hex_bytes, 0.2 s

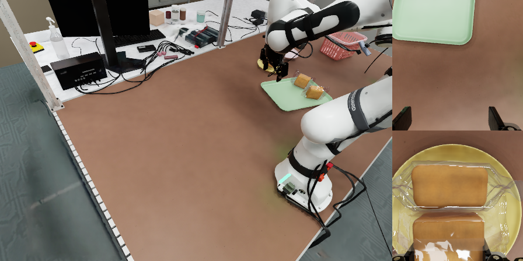R 566 712 1287, 3 100 3, 79 -1 -62, 69. L 386 514 812, 28 95 14, 43 0 -91, 89. Camera 767, 7 75 66, 100 -10 0

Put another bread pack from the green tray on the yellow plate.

81B8458B68038037F537D800800800800800800000
